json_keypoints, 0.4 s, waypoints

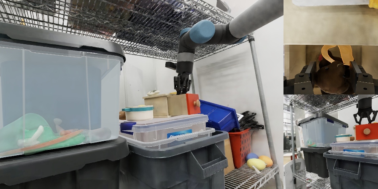R 773 -129 345, 22 9 -97, 34 -94 -1, 39. Camera 276 345 287, 88 -47 12, -46 -88 -8
{"arm": {"points": [747.3, -139.7, 461.9, 763.2, -101.4, 345.4, 783.4, -157.2, 345.0]}}

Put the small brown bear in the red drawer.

{"arm": {"points": [746.7, -140.0, 461.4, 761.1, -93.6, 345.1, 786.9, -166.5, 344.9]}}
